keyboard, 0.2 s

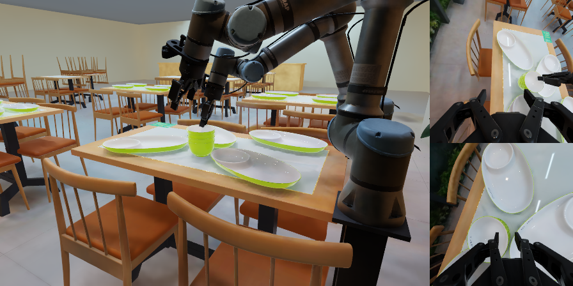R -51 264 1085, -32 94 -13, 15 19 97, 41. L -106 137 839, -32 87 39, 47 -21 86, 87. Camera 382, 0 31 95, 100 0 0

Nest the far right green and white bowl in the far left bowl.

R> r1 z40
